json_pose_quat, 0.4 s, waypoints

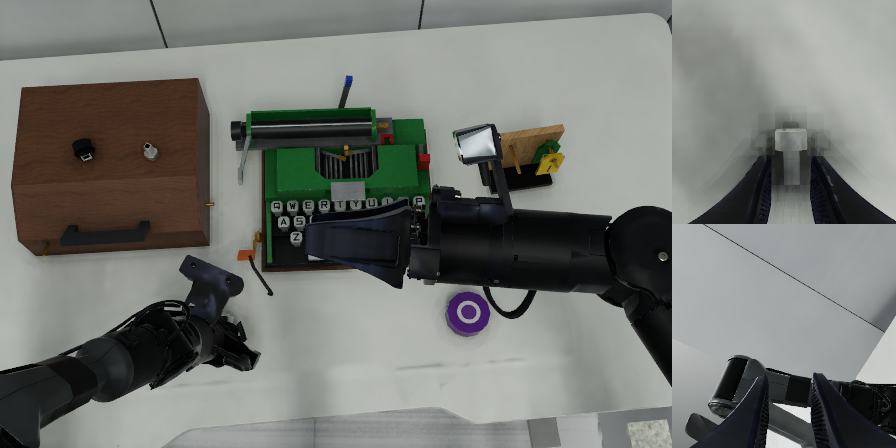R 212 -23 448, 17 98 -6, 50 -14 -86, 20. L 251 118 15, 28 -15 -95, -46 -89 0, 19. Camera 23 -17 946, 37 -2 -93, -7 -100 0
{"right": {"position": [0.212, -0.023, 0.448], "rotation": [0.642, -0.717, -0.135, -0.237], "gripper": 0.020}, "left": {"position": [0.251, 0.118, 0.015], "rotation": [0.038, 0.959, -0.235, 0.156], "gripper": 0.019}}

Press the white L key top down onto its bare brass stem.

{"right": {"position": [0.212, -0.022, 0.449], "gripper": 0.021}, "left": {"position": [0.251, 0.119, 0.015], "rotation": [0.035, 0.958, -0.239, 0.155], "gripper": 0.010}}
